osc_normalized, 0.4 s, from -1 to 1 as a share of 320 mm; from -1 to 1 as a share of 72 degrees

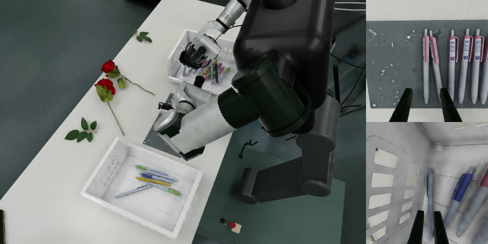R 362 -324 43, 44 -26 -86, -90 -17 -41, 13. L 260 34 40, 21 0 -98, -3 -100 0, 45. Camera 38 609 1007, 19 -52 -84, -94 -35 0

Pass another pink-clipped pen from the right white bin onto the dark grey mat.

[-0.038, -0.049, 0.003, 0.010, 0.119, -0.129, 0.71, 0.000, 0.000, 0.000, 0.000, 0.000, 0.000, -0.08]
